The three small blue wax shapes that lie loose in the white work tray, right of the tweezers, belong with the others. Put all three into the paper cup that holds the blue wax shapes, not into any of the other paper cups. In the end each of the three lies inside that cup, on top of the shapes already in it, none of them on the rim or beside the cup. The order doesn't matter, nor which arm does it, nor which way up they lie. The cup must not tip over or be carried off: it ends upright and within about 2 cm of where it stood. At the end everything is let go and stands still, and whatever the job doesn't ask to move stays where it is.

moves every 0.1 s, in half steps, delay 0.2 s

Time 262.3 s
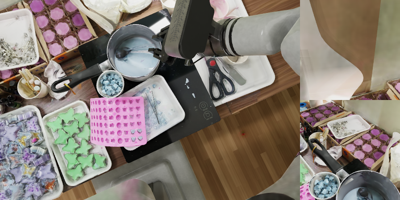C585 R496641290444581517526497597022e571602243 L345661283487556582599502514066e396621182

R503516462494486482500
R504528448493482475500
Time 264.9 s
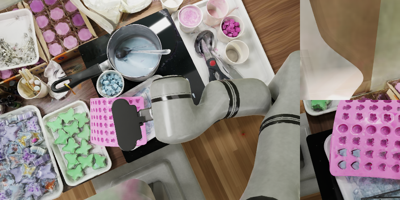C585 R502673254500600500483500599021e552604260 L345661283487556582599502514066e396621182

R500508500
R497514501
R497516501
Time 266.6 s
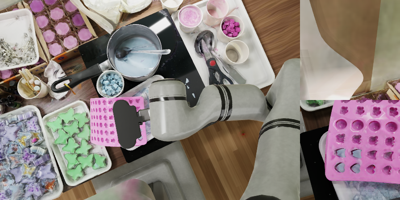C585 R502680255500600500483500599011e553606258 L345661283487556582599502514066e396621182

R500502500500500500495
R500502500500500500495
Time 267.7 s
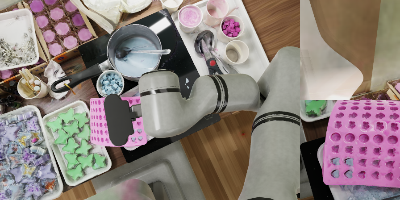C585 R498671257501600500485500599011e546603264 L345661283487556582599502514066e396621182

R436460528e441442547
R443464533
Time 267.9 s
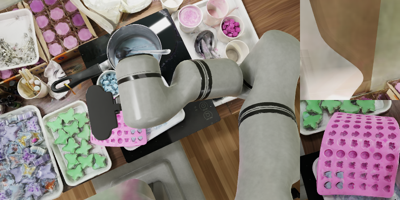C585 R490664260501600499484501599011e538600269 L345661283487556582599502514066e396621182

R439472531
R436480528
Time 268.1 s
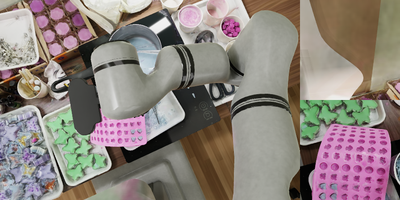C585 R484660263501600499484501599011e532594274 L345661283487556582599502514066e396621182

R441486523e455466514
R459490515e473470513
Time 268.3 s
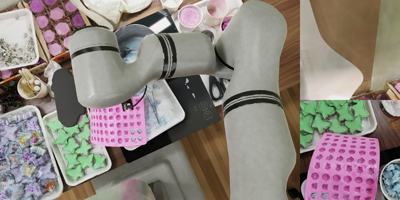C585 R477657267501600500484500599011e525590276 L345661283487556582599502514066e396621182

R473504513
R478518510
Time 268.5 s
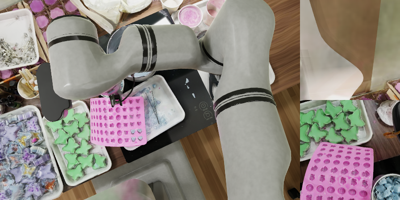C585 R472656269500600500483500599011e522588277 L345661283487556582599502514066e396621182

R479520509
R482516506
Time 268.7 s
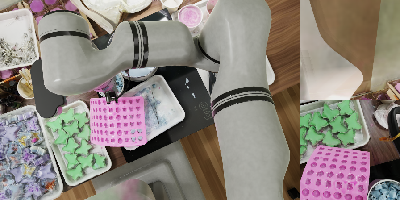C585 R471658270501600500483500599011e520587277 L345661283487556582599502514066e396621182

R485512505
R488510504
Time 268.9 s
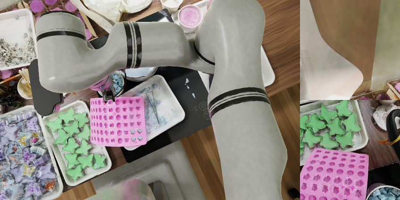C585 R469660271501600500483500599011e519588277 L345661283487556582599502514066e396621182

R489510506
R490510504
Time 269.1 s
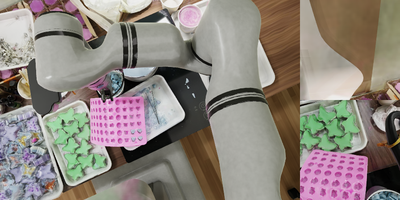C585 R467661271501600500483500599011e518589276 L345661283487556582599502514066e396621182

R488510504
R490508502
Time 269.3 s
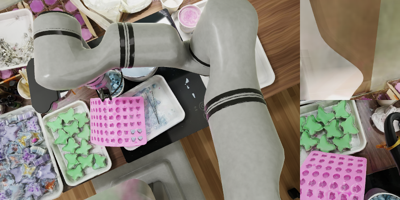C585 R467662272501600500483500599011e517589276 L345661283487556582599502514066e396621182

R495504502
hold
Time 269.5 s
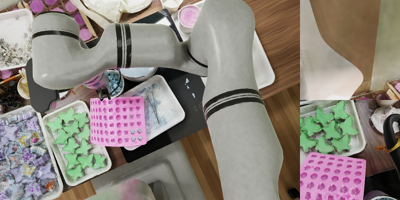C585 R466663272501600500483500599011e517589276 L345661283487556582599502514066e396621182

hold
hold
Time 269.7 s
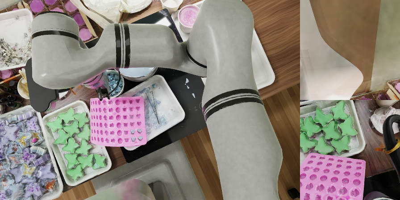C585 R466663272501600500483500599011e517589276 L345661283487556582599502514066e396621182

R498494499499500502514
R500490500499500502511
R534462492500502500507
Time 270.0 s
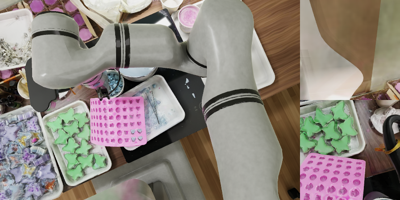C585 R465663272500600500483500599014e517589276 L345661283487556582599502514066e396621182

R568436483
R579466483
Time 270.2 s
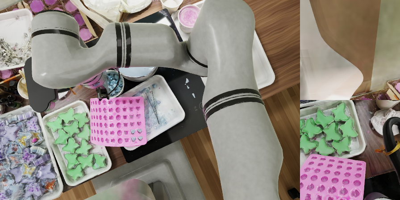C585 R466661271500600499483501599021e518588276 L345661283487556582599502514066e396621182

R575504486
R574518483
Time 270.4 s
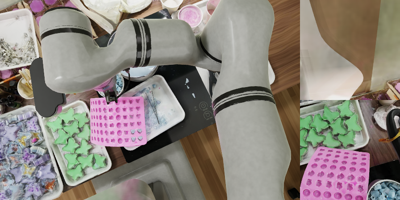C585 R473655269499600500484500599021e523587277 L345661283487556582599502514066e396621182

R549512492e551496497
R542524494e549500492
